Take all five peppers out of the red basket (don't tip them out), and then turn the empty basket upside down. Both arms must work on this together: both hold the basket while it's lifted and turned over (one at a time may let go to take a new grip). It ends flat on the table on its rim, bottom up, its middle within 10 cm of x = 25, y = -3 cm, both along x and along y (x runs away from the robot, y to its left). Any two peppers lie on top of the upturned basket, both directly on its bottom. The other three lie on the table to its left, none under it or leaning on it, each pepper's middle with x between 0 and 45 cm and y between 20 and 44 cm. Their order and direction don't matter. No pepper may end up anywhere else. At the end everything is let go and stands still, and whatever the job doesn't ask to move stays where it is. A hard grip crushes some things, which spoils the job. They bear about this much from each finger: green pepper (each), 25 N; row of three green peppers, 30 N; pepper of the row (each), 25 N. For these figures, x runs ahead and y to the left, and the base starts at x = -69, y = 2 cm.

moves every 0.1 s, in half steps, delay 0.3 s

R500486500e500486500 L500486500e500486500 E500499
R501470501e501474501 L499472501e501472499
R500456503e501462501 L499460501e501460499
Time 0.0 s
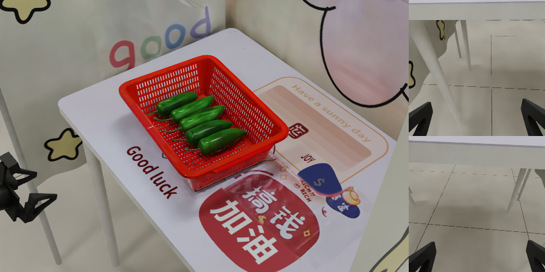C544 R492734354569538561567498426089e369718253 L408731447569537562566502425089e293718337 E500531

R500452503e501458501 L500454500e501456499
R501452501e501456501 L500454500e500454500
R501452501e503456500 L499454501e500454500
R500450503e503456500 L499454501e501454499
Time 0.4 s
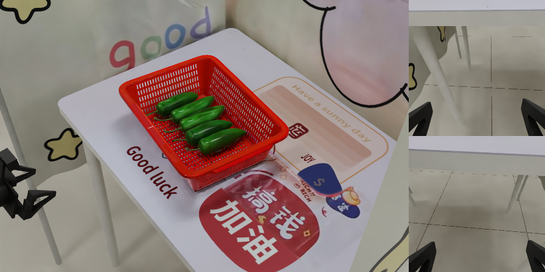C544 R492730354569539561567498426089e369714253 L408726447569537562566502425089e293714337 E500531

R500450503e501456501 L499454499e500454497
R500452503e501456501 L500452500e501456499
R501452501e501456501 L499454501e500456500
R500450503e501456501 L499454501e500454500
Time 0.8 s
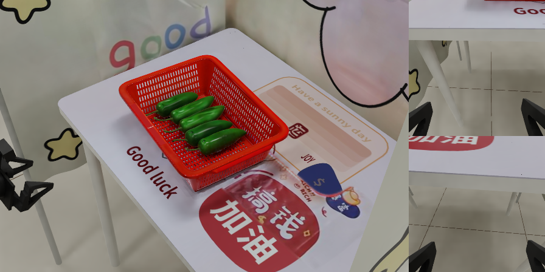C544 R492722354569539561567498426089e369706253 L408718447569537562566502425089e293706337 E500531

R500450503e501456501 L500454500e500454500
R500452503e501456501 L500454500e501454499
R500452503e501456501 L499454501e501454499
R500452503e501456501 L499454501e501456499
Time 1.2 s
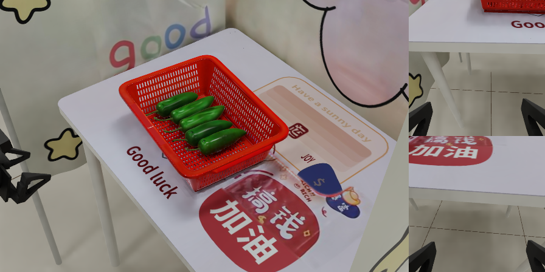C544 R492716354569539561567498426089e369700253 L408712447569537562566502425089e293700337 E500531

R500450503e503456500 L500454500e500456500
R501450501e503456500 L500454500e500456500
R501452501e501456501 L499454501e500454500
R500452503e501456501 L499452501e501454499
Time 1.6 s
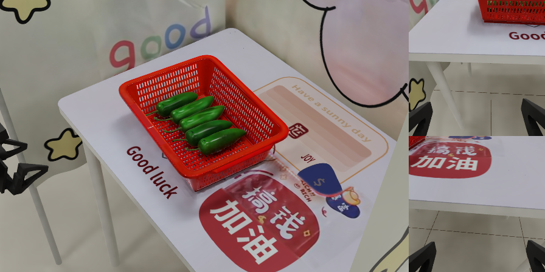C544 R492708354569539561567498426089e369692253 L408704447569537562566502425089e293692337 E500531

R500452503e501456501 L500452500e501454499
R500452503e501456501 L500454500e501454499
R501452501e501456501 L499454501e500454500
R501452501e501456501 L500454500e500454500
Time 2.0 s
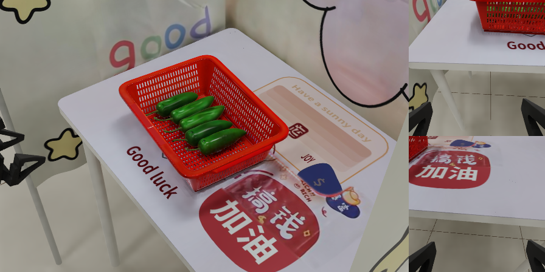C544 R492702354569539561567498426089e369686253 L408698447569537562566502425089e293686337 E500531

R500452503e501456501 L500454500e500456500
R499454501e500456500 L500454500e501456499
R500454500e500456500 L500454500e501456499
R500454500e500456500 L500454500e500454500
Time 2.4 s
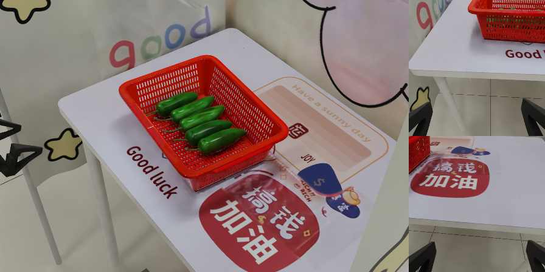C544 R492695354569539561567498426089e369679253 L408691447569537562566502425089e293679337 E500531

R500454500e500454500 L500454500e500454500
R500454500e500456500 L499454501e500454500
R499454501e500456500 L500454500e500454500
R501454501e501456501 L500454500e500454500
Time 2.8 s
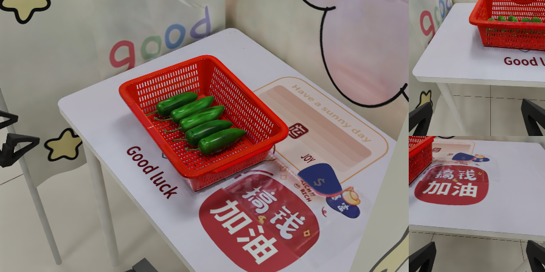C544 R492688354569539561567498426089e369672253 L408684447569537562566502425089e293672337 E500531

R501454501e501456501 L499454501e501454499
R500454500e500456500 L500454500e501454499
R499454501e500456500 L500454500e501456499
R500454500e500456500 L499454499e499454499
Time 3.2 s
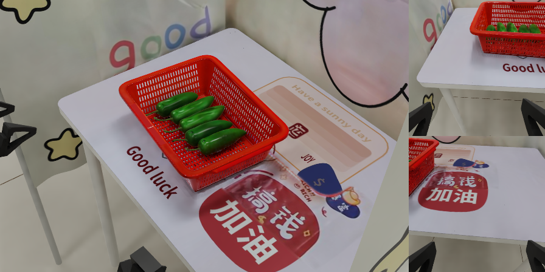C544 R492681354569539561567498426089e369665253 L408677447569537562566502425089e293665337 E500531

R500454500e500456500 L500454500e500454500
R500454500e500456500 L500454500e500454500
R500454500e500456500 L500454500e501454499
R500454500e500456500 L499456501e501454499
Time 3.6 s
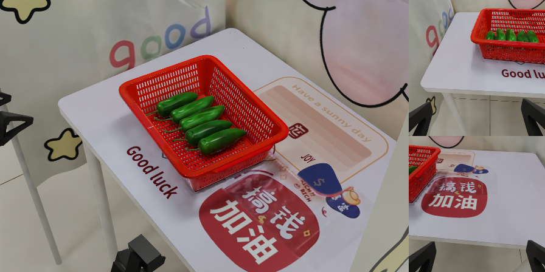C544 R492674354569539561567498426089e369658253 L408670447569537562566502425089e293658337 E500531

R501454501e501456501 L499456501e500454500
R501454501e501456501 L500454500e500454500
R500454500e500456500 L500452500e500454500
R500454500e500456500 L500454500e501454499
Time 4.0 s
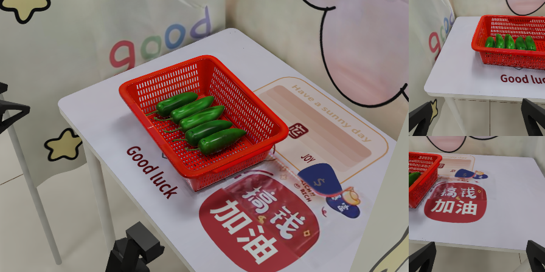C544 R492667354569539561567498426089e369651253 L408663447569537562566502425089e293651337 E500531

R500454500e501456499 L500454500e501454499
R500454500e500456500 L500454500e500454500
R499454501e500456500 L500454500e500454500
R500454500e500456500 L500454500e500454500
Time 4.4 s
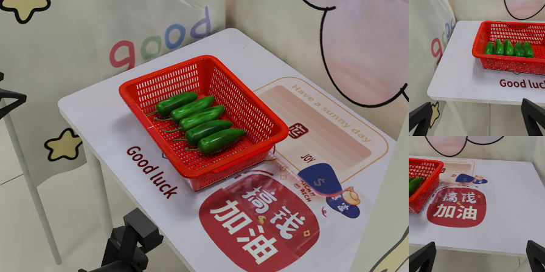C544 R492660354569539561567498426089e369644253 L408656447569537562566502425089e293644337 E500531

R500464500e500464500 L499462501e501464499
R499478501e500478500 L499476501e499478499
R500490500e500488500 L499490499e499488499
Re500492500 Le499490499
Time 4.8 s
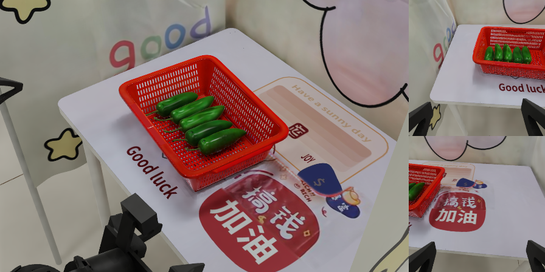C544 R492653354569538561567498426089e369638253 L408649447569537562566502425089e293638337 E500531

Re500492500 Le501492499
Re500492500 Le501492499
hold
hold
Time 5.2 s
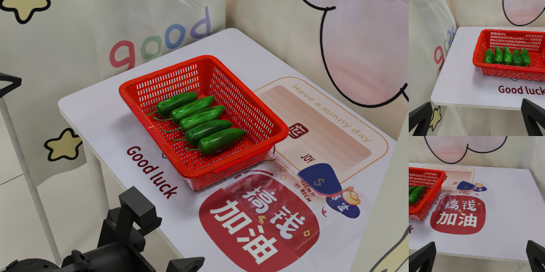C544 R492651354569538561567498426089e369637253 L408648447569537562566502425089e293637337 E500537

hold
hold
E500654
E500654
E500610
E500535
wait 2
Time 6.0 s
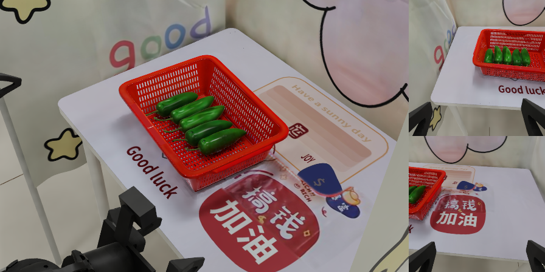C544 R492651354569538561567498426089e369637253 L408648447569537562566502425089e293637337 E500556

B505499500
B510497499
B514496499
B518495499
B519494500
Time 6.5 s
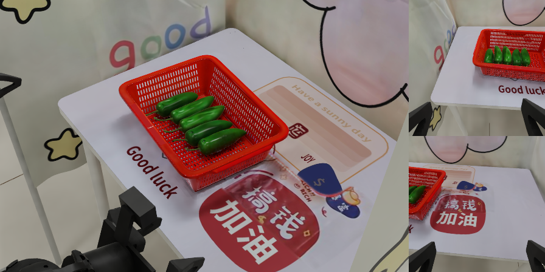C544 R492651354569538561567498426089e370637253 L408648447569537562566502425089e294637337 E500561

B519494500
B519494499
B519494499
B519494499
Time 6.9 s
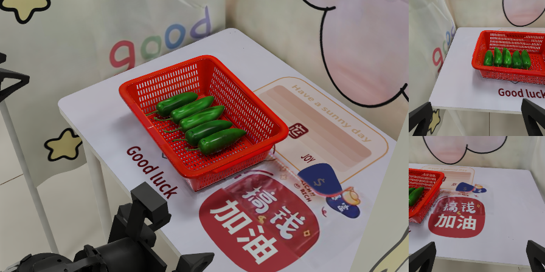C544 R496651357569538561567498426089e374637255 L413648449569537562566502425089e298637339 E500561

B520494499
B520494499
B520494499
B519494499
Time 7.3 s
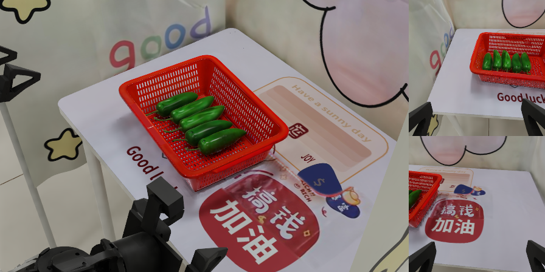C544 R501651359569538561567498426089e379637258 L418648451569537562566502425089e303637342 E500561

B519494500
B519494500
B519494499
B519494499
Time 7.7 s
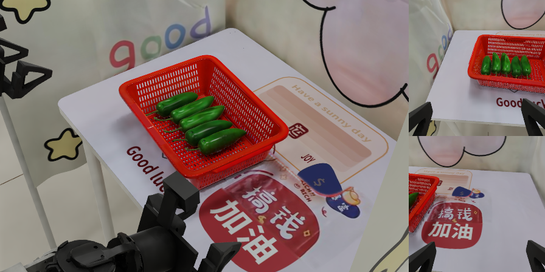C544 R505651361570538561567498425089e383637260 L422648454569537562566502425089e307637344 E500561

B519494499
B519494499
B519494499
B520494500
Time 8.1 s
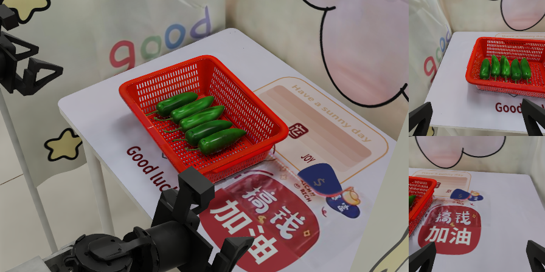C544 R511651363570538561566498425089e388637263 L427648456569537562566502425089e312637347 E500561

B520494500
B520493499
B519493499
B519493499
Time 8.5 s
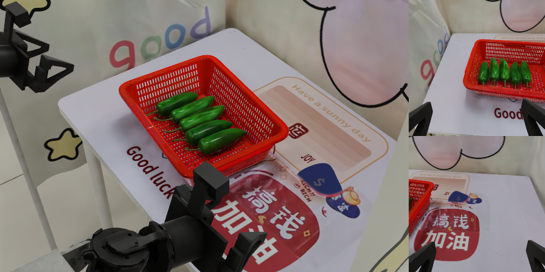C544 R515651365570538561566498425089e391637264 L431648458569537562566502425089e316637349 E500561

B519494499
B519494499
B519494499
B520494500
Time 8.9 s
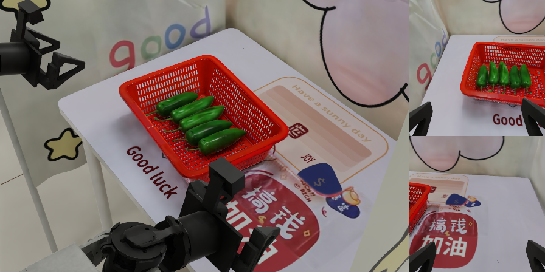C544 R519651367570538561566498425089e396637267 L436648460569537562566502425089e320637351 E500561

B520494500
B520494499
B519494499
B519494499
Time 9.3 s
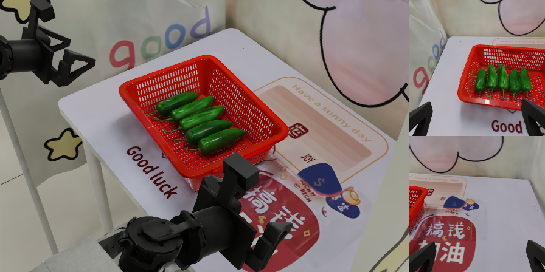C544 R524651369570538561566498425089e401637269 L441648462570537562566502425089e326637354 E500561

B519494499
B519494499
B519494500
B519494500
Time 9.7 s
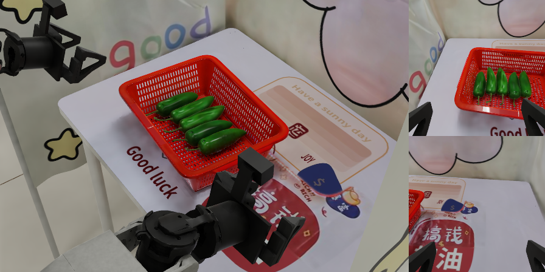C544 R528651371570538560566498425089e405637271 L446648464570537562566502425089e330637356 E500561

B519494499
B519494499
B520494499
B520494499
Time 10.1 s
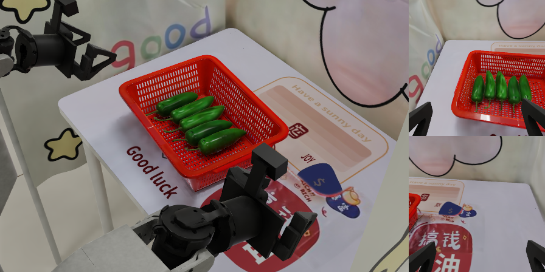C544 R533651373570538560566498425089e409637273 L450648467570537562566502425089e334637358 E500561

B520494499
B519494499
B519494499
B519494499
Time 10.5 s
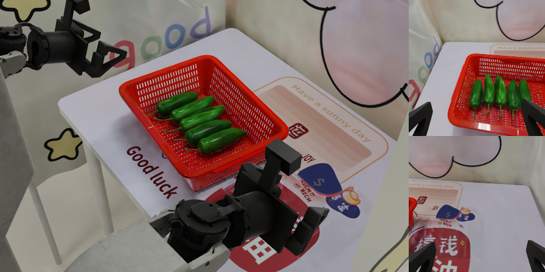C544 R538651375570538560566498425089e414637276 L455648469570537561565502424089e339637360 E500561

B519494499
B519494500
B519494500
B519494499
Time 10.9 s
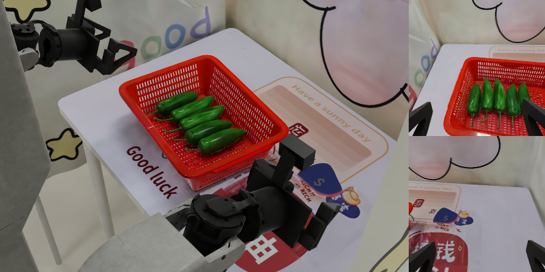C544 R542651377570538560566498425089e418637278 L460648471570537561565502424089e343637363 E500561

B520494499
B520494499
B520494499
B520494499
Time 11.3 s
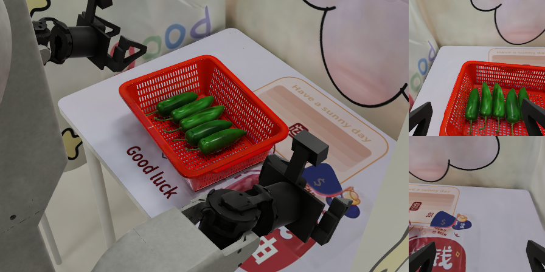C544 R547651379570538560566498425089e423637280 L464648473570537561565502424089e348637365 E500561

B519494499
B519494499
B519494499
B519494500
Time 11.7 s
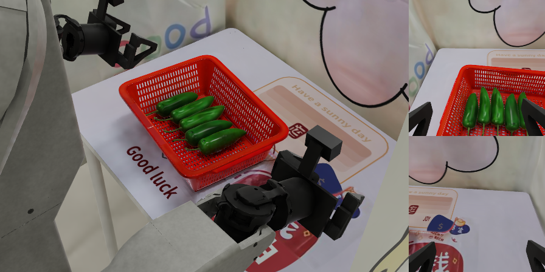C544 R551651382570538560566498425089e427637282 L469648475570537561565502424089e352637367 E500561

B519494500
B515495500
B510496500
B505498500
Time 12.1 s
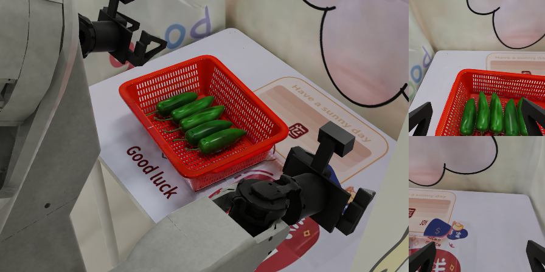C544 R557651384570538560565498424089e432637285 L474648478570537561565502424089e357637370 E500561

hold
hold
hold
L496508507496502502500
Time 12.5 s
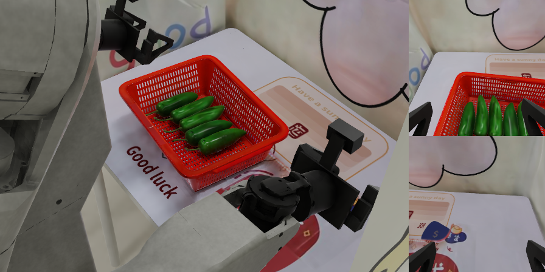C544 R558651384570538560565498424089e434637285 L476648478570537561565502424089e359637371 E500561

L491518516493504505500
L480538535485508508490
L472554550479510511490
L462570568475512516484
L461580572471516517490
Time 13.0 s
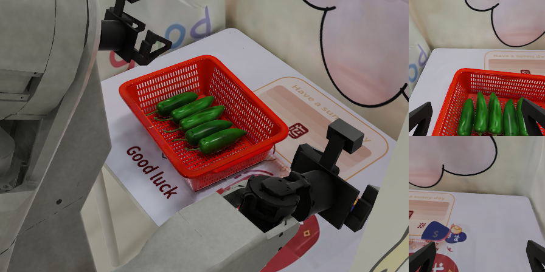C544 R558651384570538560565498424089e434637285 L474652480572542556562498422084e358638375 E500561

L463574569474516517486
L466562566480512514492
L479540545485508508493
L488526529489506506500e485490556
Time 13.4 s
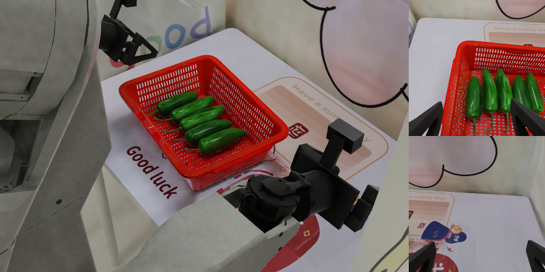C544 R558651384570538560565498424089e434637285 L465671494570561536554488417061e355639392 E500561

L495510512495504503500e486492533
L499502504
L500496503
L501498499
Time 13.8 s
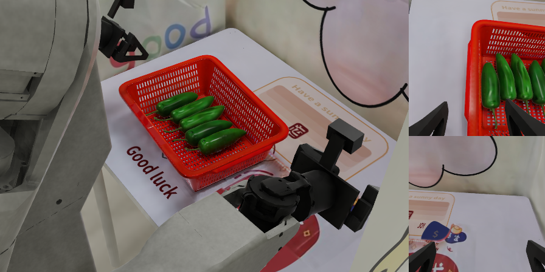C544 R558651384570538560565498424089e434637285 L463675499569566530551484416057e353639402 E500561

L501498499
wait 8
L507506504
L515516508
L529534518
L541546526
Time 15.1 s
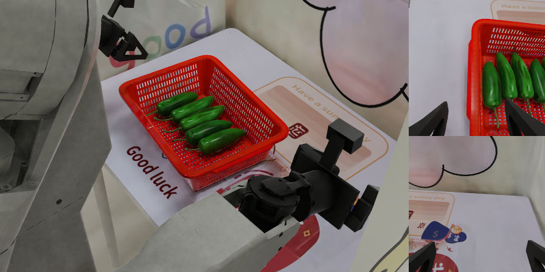C544 R558651384570538560565498424089e434637285 L463676500569566529551484416057e354639404 E500561

L544552528
L544550528
L535544523
L529540518e526502525
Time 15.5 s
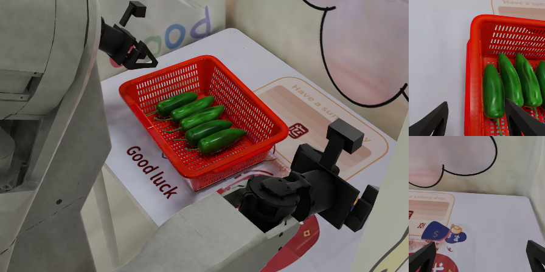C544 R558651384570538560565498424089e434637285 L470685503569566529551484415057e359641407 E500561

L519526514e514500520
L513516509
L501504511501498501492
L499498507503498500492
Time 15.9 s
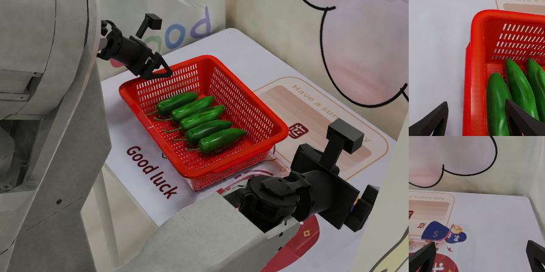C544 R558651384570538560565498424089e434637285 L477695505569566529551483415057e365642411 E500561

L499496504500500500485
L497496503500500500485
L503494500500498500485
L508494494500498500485
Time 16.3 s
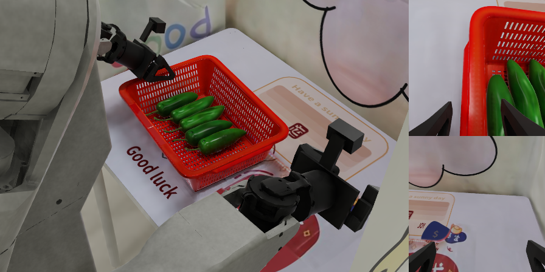C544 R558651384570538560565498424089e434637285 L477695506569566529551484416043e366643412 E500561

L523496480500500500485
L536494468500500500486
L551494457500502500488
L555494453500502500492
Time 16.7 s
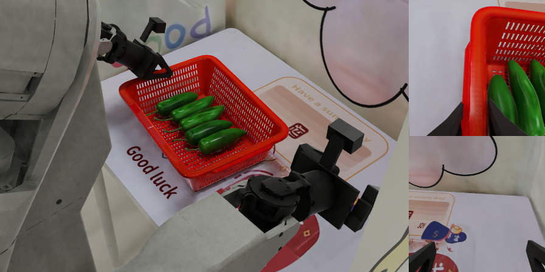C544 R558651384570538560565498424089e434637285 L478695506569566530552484416020e367643411 E500561

L554494457500500500492
L550496459500498500492
L547496462
L546494463e521502489
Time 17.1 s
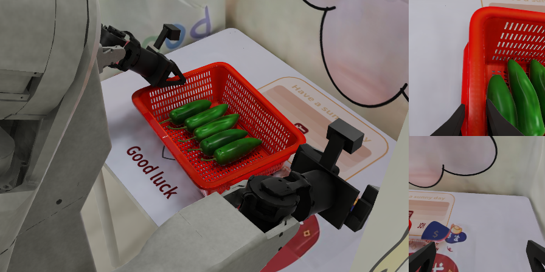C544 R558651384570538560565498424089e434637285 L488695497569566529551484416019e372645407 E500561

L532494475e511500496
L522494484
L505496497500500500538
L501498501501500501538
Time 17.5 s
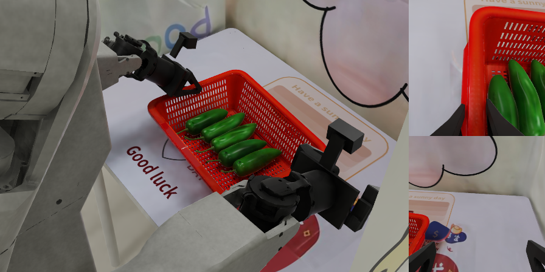C544 R558651384570538560565498424089e434637285 L498695489569566529551483416019e377646404 E500561

L499496504503500500527
L497492503501500499507
L489478498
L480464493
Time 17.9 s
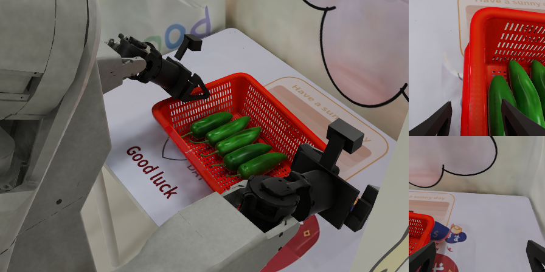C544 R558651384570538560565498424089e434637285 L498695489569566529552484416055e377646404 E500561

L468442485504500501500
L459428483510498501500
L467416477520498499500
L476416476525498498500
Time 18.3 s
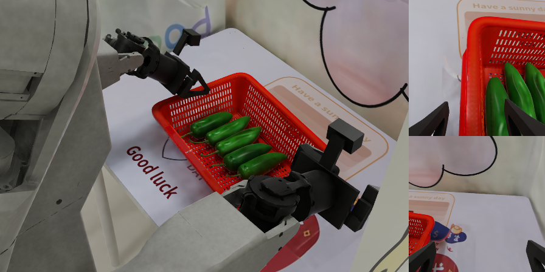C544 R558651384570538560565498424089e434637285 L496688487569565530551485415055e374645402 E500561

L486436480521500497500e460486488
L496454480515500498500e469488496
L495480493508500499500
L496492499
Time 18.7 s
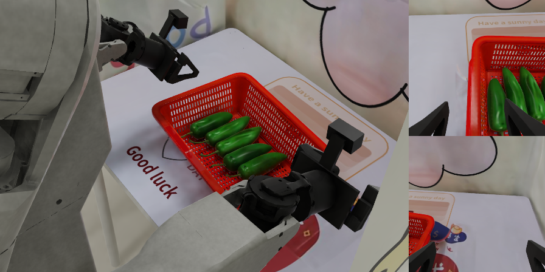C544 R558651384570538560565498424089e434637285 L492672483570559541552497415055e367644398 E500561

hold
hold
hold
hold
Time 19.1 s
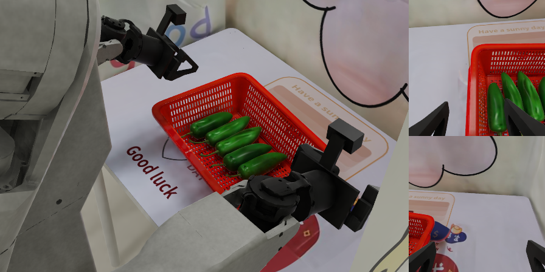C544 R558651384570538560565498424089e434637285 L491670483570557543553499415055e364643398 E500561

L506496481499502501500e495496503
L526494432499508504500e486492501
L543492373498514506500e476490500
L542490337495518506500e469486499
L523492350495518506500e466486499
L505492403497512503500e475488502
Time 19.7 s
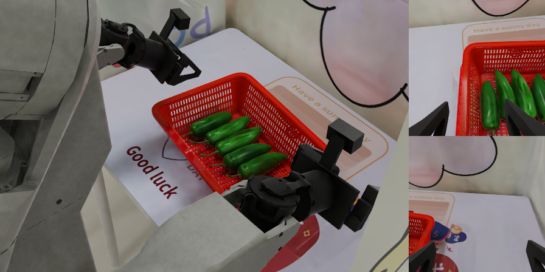C544 R558651384570538560565498424089e434637285 L496669470571559540548501413055e361642398 E500561

L495496469e487492502
L496498502
L499498504
L499498504
